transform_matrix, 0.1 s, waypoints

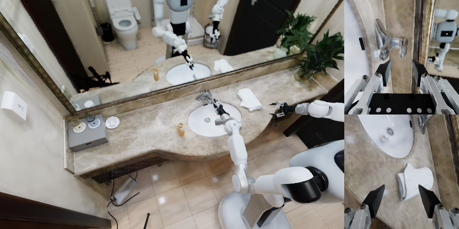R 492 -189 178, 63 31 -71, 77 -19 61, 65. L 720 141 129, 97 -7 -25, 25 -2 97, 43. Camera 23 748 1217, 53 -19 -83, -33 -94 1
right matrix: -0.052 0.773 0.632 0.492 0.933 -0.189 0.307 -0.189 0.357 0.606 -0.711 0.178; gripper: 0.065
left matrix: 0.078 0.250 0.965 0.720 0.997 -0.022 -0.075 0.141 0.002 0.968 -0.251 0.129; gripper: 0.043

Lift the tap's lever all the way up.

right matrix: -0.054 0.772 0.634 0.493 0.933 -0.187 0.308 -0.189 0.356 0.608 -0.710 0.178
left matrix: 0.082 0.252 0.964 0.737 0.996 -0.040 -0.074 0.138 0.020 0.967 -0.254 0.123; gripper: 0.042
